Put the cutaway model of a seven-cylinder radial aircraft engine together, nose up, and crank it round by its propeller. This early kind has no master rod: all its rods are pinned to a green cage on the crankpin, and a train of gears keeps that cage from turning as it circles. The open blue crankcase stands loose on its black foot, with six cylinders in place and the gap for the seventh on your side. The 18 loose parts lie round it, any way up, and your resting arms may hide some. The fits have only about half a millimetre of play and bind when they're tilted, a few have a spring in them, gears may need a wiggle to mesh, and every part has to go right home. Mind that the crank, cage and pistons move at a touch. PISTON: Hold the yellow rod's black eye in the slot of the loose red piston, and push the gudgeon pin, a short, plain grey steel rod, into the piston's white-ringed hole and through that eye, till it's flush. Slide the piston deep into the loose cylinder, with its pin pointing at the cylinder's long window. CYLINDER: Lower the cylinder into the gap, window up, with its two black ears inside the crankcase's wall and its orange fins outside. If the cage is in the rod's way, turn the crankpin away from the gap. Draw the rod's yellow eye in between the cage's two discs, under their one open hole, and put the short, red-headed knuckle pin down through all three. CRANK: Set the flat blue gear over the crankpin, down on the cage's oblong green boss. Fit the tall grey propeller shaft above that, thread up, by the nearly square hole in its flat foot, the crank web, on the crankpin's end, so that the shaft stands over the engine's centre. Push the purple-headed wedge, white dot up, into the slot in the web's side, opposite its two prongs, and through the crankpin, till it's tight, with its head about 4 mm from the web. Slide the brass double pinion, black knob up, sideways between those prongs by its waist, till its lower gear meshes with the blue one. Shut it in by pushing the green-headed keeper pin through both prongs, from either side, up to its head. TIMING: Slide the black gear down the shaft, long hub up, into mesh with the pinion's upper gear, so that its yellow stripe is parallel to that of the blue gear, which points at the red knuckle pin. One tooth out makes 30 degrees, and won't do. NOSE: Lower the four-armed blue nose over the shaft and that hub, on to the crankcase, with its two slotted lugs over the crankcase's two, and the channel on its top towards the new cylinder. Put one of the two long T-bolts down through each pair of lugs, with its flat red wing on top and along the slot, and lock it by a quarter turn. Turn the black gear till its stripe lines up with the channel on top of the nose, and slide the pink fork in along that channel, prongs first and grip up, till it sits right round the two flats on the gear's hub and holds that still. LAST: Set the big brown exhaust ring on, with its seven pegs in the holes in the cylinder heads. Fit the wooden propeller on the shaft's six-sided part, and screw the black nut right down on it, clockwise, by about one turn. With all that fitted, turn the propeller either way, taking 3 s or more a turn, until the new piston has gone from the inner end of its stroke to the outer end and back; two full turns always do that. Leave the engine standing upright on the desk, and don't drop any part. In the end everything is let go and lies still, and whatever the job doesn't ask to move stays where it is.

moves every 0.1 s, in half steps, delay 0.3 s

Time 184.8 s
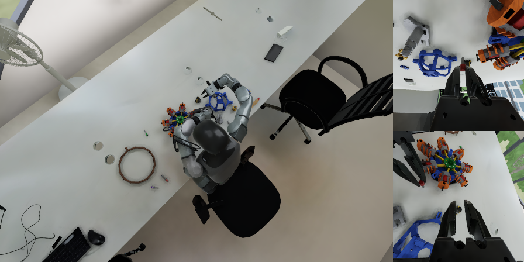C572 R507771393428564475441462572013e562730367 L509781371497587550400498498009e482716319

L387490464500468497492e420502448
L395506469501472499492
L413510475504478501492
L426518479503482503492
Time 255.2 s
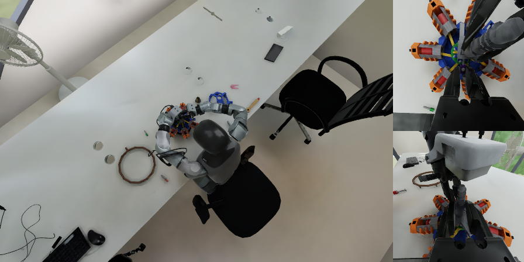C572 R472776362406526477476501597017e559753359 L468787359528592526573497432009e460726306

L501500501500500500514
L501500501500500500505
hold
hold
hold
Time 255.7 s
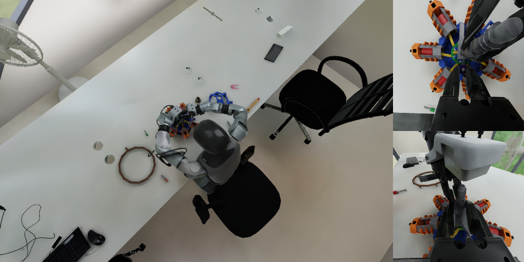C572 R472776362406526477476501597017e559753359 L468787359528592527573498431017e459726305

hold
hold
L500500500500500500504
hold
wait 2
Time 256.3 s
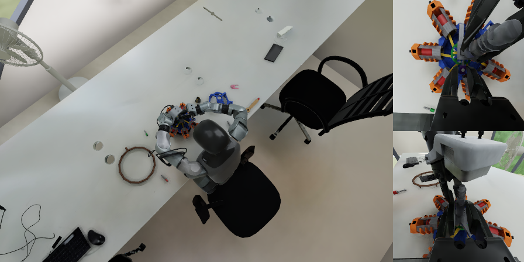C572 R472776362406526477476501597017e559753359 L468787359528592526573497431015e460726306

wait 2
L494482494
L488462489
L491468489
L498486493
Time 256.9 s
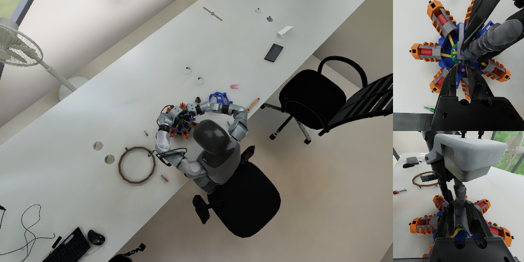C572 R472776362406526477476501597017e559753359 L468786359528592527573498432018e459725305

L503498497
hold
hold
L497498494500500500492
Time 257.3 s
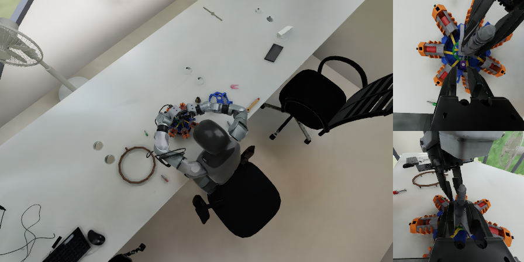C572 R472776362406526477476501597017e559753359 L467783358528592527573498432018e458723304

L491500489500500500492
L488504486500500500485
L488506486500500500490
L490510485
L494514489
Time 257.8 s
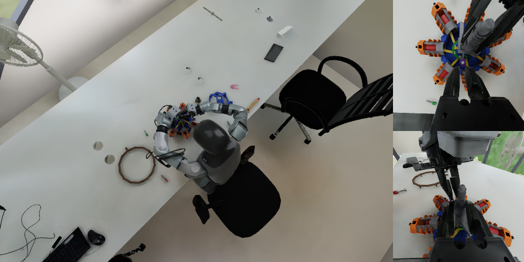C572 R472776362406526477476501597017e559753359 L466782356528592527573498432002e458722303

L500516494
L501518501
L503518503
L500516503
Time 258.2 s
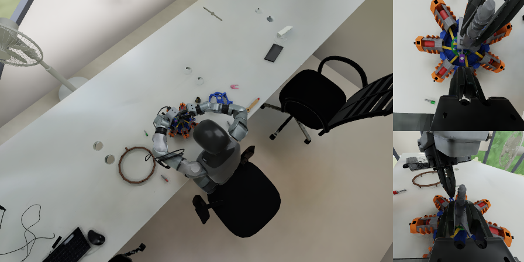C572 R472776362406526477476501597017e559753359 L465783355529592527573497432000e457723301

L497510500
L497506500
L497506500
L496506499
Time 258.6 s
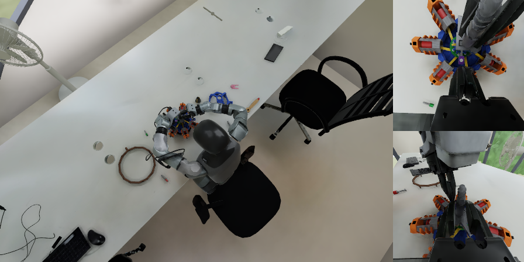C572 R472776362406526477476501597017e559753359 L466785355529592526573496432000e457724302

L496506499
L497504497
hold
hold
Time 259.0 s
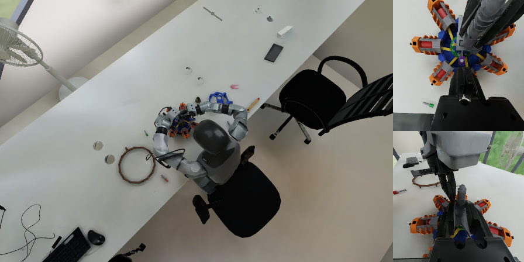C572 R472776362406526477476501597017e559753359 L466785355529592526573497432000e457724302

hold
L503500503
L507500507
L507500507
L506500508
L507498510
L507498510
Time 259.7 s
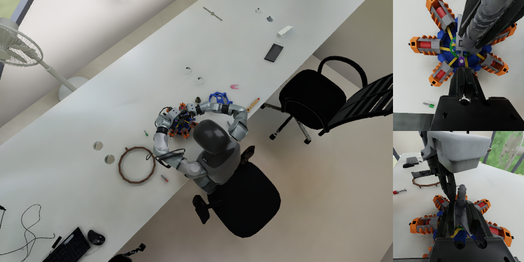C572 R472776362406526477476501597017e559753359 L466786356528592526573497431000e458724303

L512496511
L514496514
L513496512
L512496514
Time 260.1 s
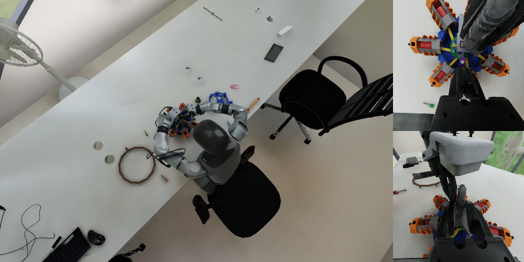C572 R472776362406526477476501597017e559753359 L466787356527593525573497432000e458725304

L516494515
L514494514
L516494512504504496500
L516492512504504496500
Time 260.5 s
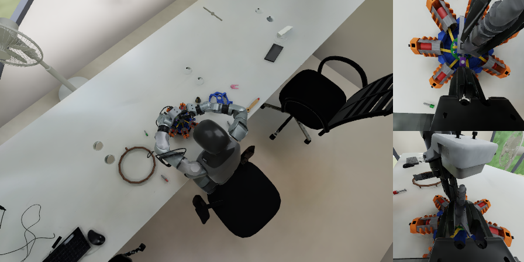C572 R472776362406526477476501597017e559753359 L466787357526593525574497433000e459725305

L514492514506504497500
L516492512506504497500
L516492512506504497500
L516492512506504497500
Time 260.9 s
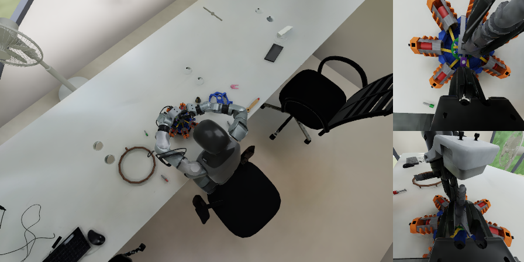C572 R472776362406526477476501597017e559753359 L466787357526593524574497433000e459725305

L516492512506504497500
L516492512506504497500
L503480500
L491468489501502499500
L493470490
L494486492
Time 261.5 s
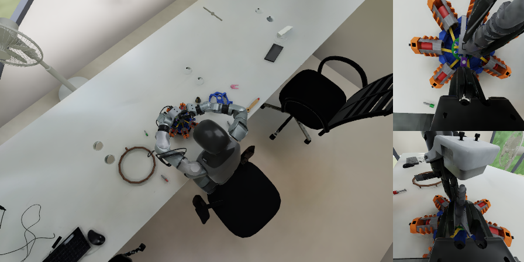C572 R472776362406526477476501597017e559753359 L466787357526593525574497433000e459724305

L496498493
L496498496
L496498496
L496498496
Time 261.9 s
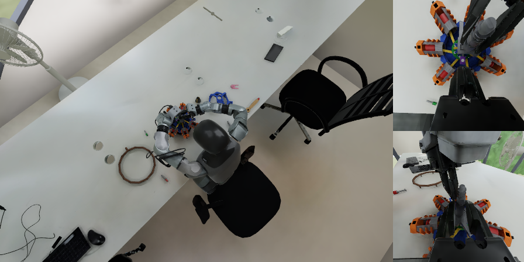C572 R472776362406526477476501597017e559753359 L466783357527593526573498431000e458723303

L497498497
hold
hold
hold
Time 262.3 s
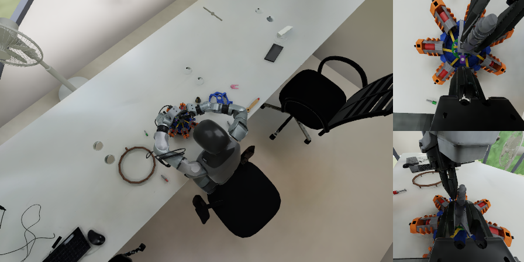C572 R472776362406526477476501597017e559753359 L466783356527593525573498432000e458722303

hold
R500500500500500500514 L497490497
R500500500500500500506 L496482496
L494478494
L498488496
R500500500500500500505 L500496497
